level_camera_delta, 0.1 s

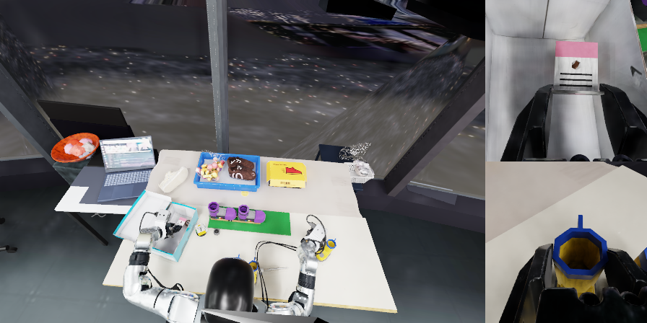R 386 932 420, 62 43 65, 72 1 -70, 41. L -271 934 443, 41 69 60, 90 -23 -37, 37. Camera 1019, 3 74 67, 100 -3 0

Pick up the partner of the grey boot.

R500500500500500500459 L504547488489501504494
